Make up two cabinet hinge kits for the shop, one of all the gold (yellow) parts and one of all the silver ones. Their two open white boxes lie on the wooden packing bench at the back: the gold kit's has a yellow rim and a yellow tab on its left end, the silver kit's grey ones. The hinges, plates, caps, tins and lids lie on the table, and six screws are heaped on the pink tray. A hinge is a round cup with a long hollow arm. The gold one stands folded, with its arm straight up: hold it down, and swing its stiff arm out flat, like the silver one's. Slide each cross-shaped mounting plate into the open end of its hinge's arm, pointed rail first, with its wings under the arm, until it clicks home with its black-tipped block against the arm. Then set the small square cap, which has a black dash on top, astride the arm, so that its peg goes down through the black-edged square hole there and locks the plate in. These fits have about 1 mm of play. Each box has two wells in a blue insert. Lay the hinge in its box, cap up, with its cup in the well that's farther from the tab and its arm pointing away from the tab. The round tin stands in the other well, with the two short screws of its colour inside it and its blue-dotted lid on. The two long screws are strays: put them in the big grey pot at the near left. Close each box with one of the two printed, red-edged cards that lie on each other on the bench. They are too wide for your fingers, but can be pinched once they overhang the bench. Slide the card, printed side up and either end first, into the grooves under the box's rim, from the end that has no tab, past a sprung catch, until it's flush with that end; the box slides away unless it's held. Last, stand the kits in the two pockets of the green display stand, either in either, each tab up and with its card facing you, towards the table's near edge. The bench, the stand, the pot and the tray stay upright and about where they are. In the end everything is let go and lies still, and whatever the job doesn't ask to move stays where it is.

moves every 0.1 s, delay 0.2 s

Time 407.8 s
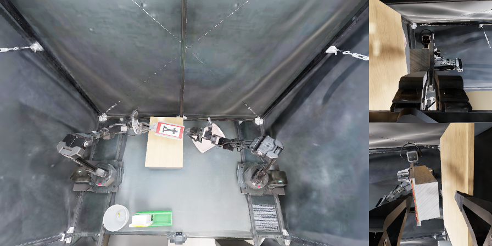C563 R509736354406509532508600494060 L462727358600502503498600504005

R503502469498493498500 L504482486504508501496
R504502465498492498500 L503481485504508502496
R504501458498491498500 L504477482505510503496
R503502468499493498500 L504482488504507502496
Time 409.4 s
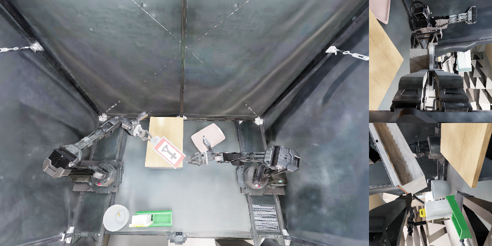C563 R510733305402515491515599498060 L469709328588525459486595528005

R503505470500491498500 L506485489505505502496
R502505467500491498500 L506484487506506503496
R502504458499488497500 L508482483508507503496
R502504469499491498500 L506484488506505501496
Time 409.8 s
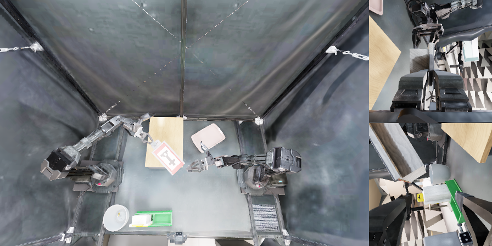C563 R510732294403516480516599501060 L470706322581533452484592536005

R501503471500492498500 L507484489506505501496
R500502468500491499500 L507484487506506503496
R499501459500488499500 L508482482507507503496
R498501470500491499500 L507485487505505501496
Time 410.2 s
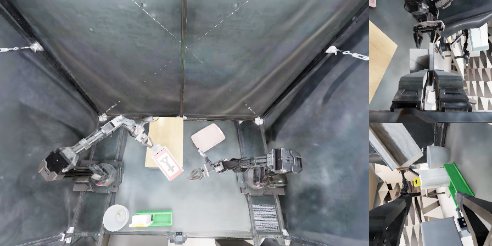C563 R511733281407518468518598504060 L472703315574541447483588544005

R498503471500491498500 L507484487506505501496
R497503468500490498500 L508484485507505502496
R498504461501488498500 L509482480508507502496
R499504471501492499500 L508485486506505501496
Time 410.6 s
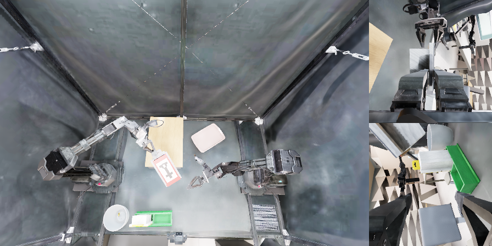C563 R511732269412518456517598507060 L473700307566549443483583552005

R499505487500497498500 L508484482507506501496
R498504498 L510484477508507503496
R497504501 L511485477508507502496
R497503502 L512486473508508502496
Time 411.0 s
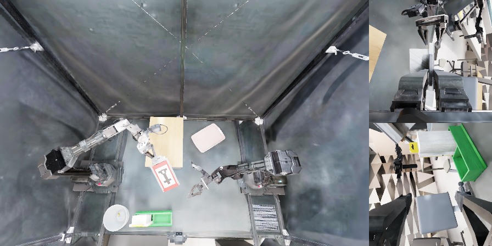C563 R511732260417519448517598510060 L474697299557558441485577562005

R497503502 L513487472509507503496
R497503502 L512488473509507502496
R498502502 L512490469509507502496
R499502502 L513490468509506502496
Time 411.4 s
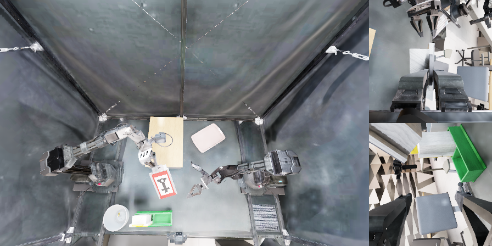C563 R511732260417520448517598510060 L476693287546568442490569572005

L514491466509506502496
L513493464509506501496
L513495464510505501496
L513497464510505501496
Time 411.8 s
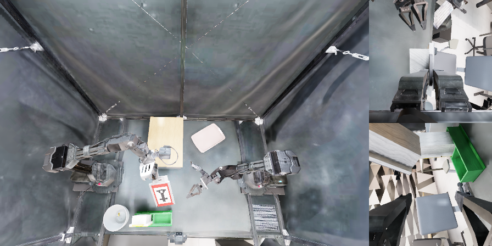C563 R511733260417520449518598509060 L477691274536576447495559581005

L512500463510504501496
L511503463509502501496
L511505463510502501496
L511508465510501500496
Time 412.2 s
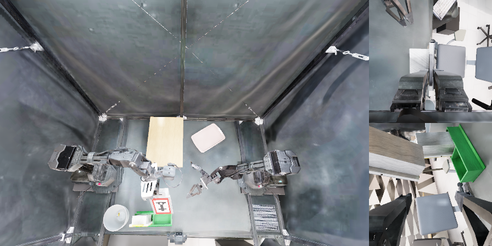C563 R511733260417520449518598509060 L479692260528585455500547588005

L509512466511500500496
L509515467511499500496
L507519469511498500496
L506521472512497500496
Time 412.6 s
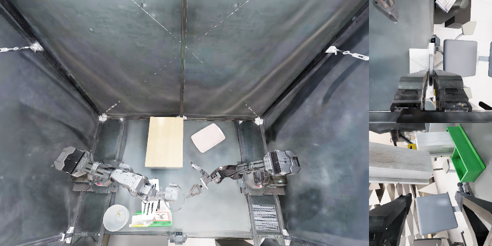C563 R511733260417520449518598509060 L479697247523591466502534594005

L506520476511497499496
L507514484508497498496
L507512489506497498496
L508510493506496498496
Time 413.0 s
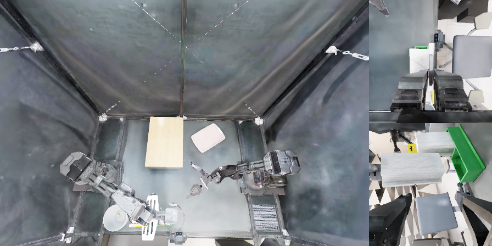C563 R511733260417520449518598509060 L478706236520596480502520598005

L508510494506496498496
L507507494505497497496
L507505496503497497496
L507503497502497497496
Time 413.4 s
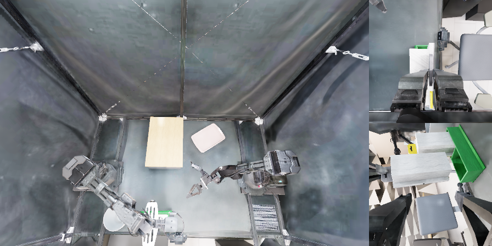C563 R511733260417520449518598509060 L478711233520597489500511599005

L508502499501497497496
L508501500501497497496
L507503499502497497496
L507505498502497498496
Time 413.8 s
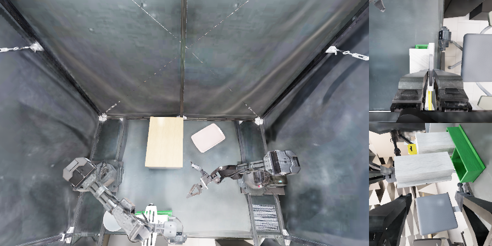C563 R511733260417520449518598509060 L477713231520598493500507600005

L507504499502497498496
L507501501501497498496
L508498503500498497496
L508497503499498497496
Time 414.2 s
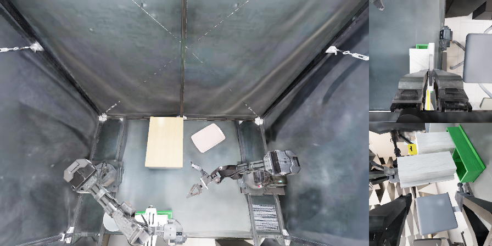C563 R511733260417520449518598509060 L477715230520598496499504600005

L508497503499498497496
L508497503499497497496
L506497503
L505497503
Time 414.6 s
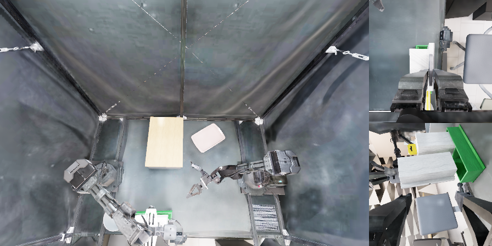C563 R511733260417520449518598509060 L478716230521598496499504600005

L503498502
L503498502
L502499501
hold
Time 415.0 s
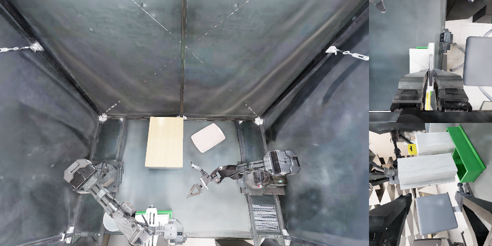C563 R511733260417520449518598509060 L479715230523597496498504600005

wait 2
L498502500
L496505500
L495506501499501501496
L494506501
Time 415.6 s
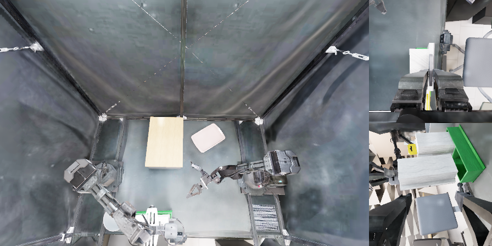C563 R511733260417520449518598509060 L479716230523597496497505600004

L493505501
L493505502
L494502501
L495500501
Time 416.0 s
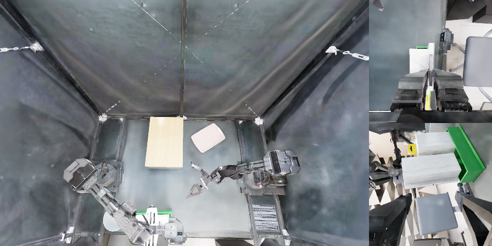C563 R511733260417520449518598509060 L478719230522597496497505600004

L495499501
L496499501
L496498501
L496498501
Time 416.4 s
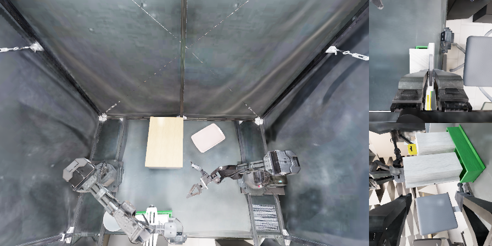C563 R511733260417520449518598509060 L478719231522597496497505600004

L497499500
L498500500
hold
hold
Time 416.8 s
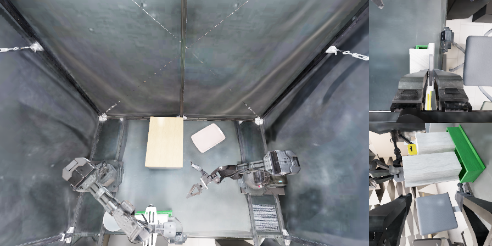C563 R511733260417520449518598509060 L477719231522597495497505600004

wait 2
L501503499
L501505499
L501507498501500501496
L501508498
L502510498502500502496
L502511497502500503496
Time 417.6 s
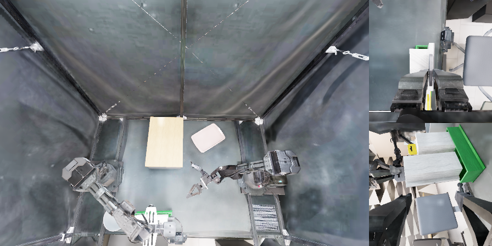C563 R511733260417520449518598509060 L477719231522597495498506600004

L502514497502500503496
L502514497
L503512497
L502514498
L501517499
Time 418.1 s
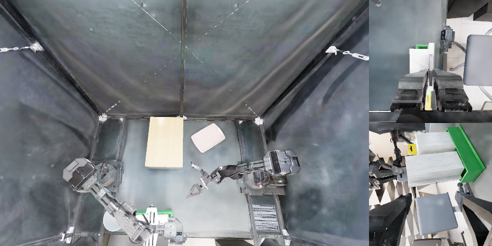C563 R511733260417520449518598509060 L477721231521598496498505600004

L500516499
L500516500501500501496
L500515500
L499512500500500500496
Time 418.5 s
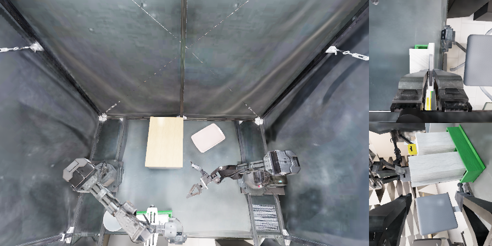C563 R511733260417520449518598509060 L477724230521598496498505600004

L499511501
L498509502499499499496
L498506502
L498506501
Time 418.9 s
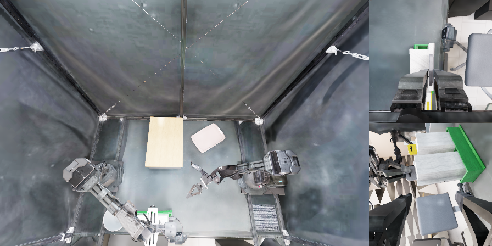C563 R511733260417520449518598509060 L477728231521598495498505600005

L499507501
L499507501
L500506500
L500505500
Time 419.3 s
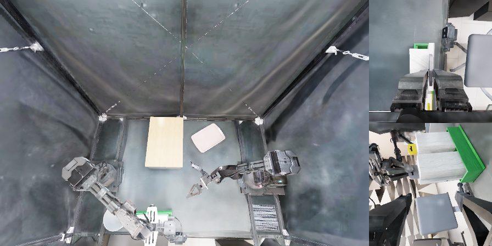C563 R511733260417520449518598509060 L477730231522597495498506600005

L500506500
L500505500
L500503500
hold
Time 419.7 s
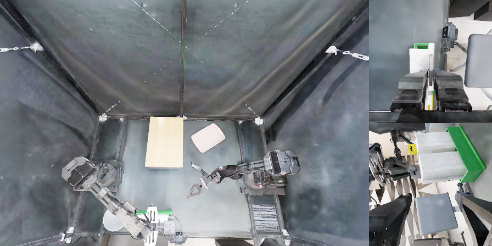C563 R511733260417520449518598509060 L476731231522597494498506600005

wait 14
L500501500500500499520
L500501501500500499520
L500500500500501500514
L501498500
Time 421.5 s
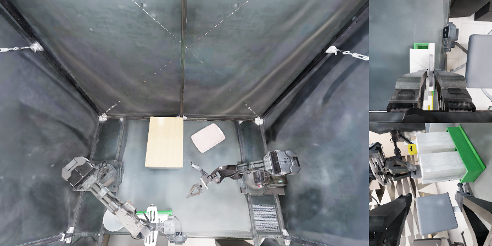C563 R511733260417520449518598509060 L476732231522597495497506600015

L500498499
L500498499
L501498499
L501498499
L501498499
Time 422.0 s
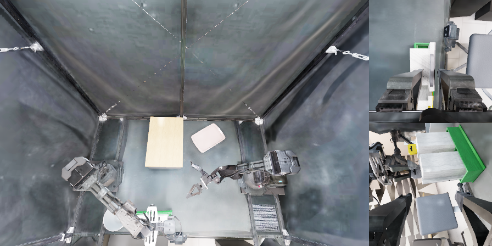C563 R511733260417520449518598509060 L476732231522597495497506600023

L502486499497500497500
L502474499495499494500
L496467499495500493500
L490466499496500494500
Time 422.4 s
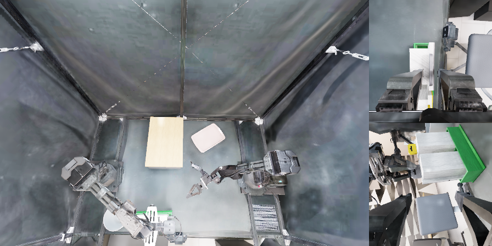C563 R511733260417520449518598509060 L476731231523597494498507600023

L482470500498500497500
L476474499
L483484498
L492493498
